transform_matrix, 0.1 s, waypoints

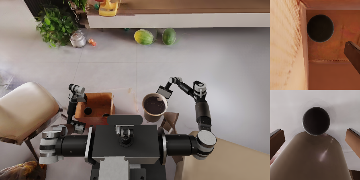R 590 -323 102, -16 25 -95, -42 -89 -16, 73. L 486 470 193, -1 -1 -100, 2 -100 1, 74. Camera -200 -38 1491, 55 -1 -84, -1 -100 1
right matrix: 0.891 -0.424 -0.165 0.590 -0.379 -0.891 0.249 -0.323 -0.252 -0.159 -0.954 0.102; gripper: 0.073
left matrix: 1.000 0.019 -0.013 0.486 0.019 -1.000 -0.011 0.470 -0.013 0.011 -1.000 0.193; gripper: 0.074

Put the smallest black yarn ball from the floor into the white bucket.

right matrix: 0.887 -0.431 -0.166 0.588 -0.385 -0.888 0.251 -0.325 -0.256 -0.159 -0.953 0.098; gripper: 0.074
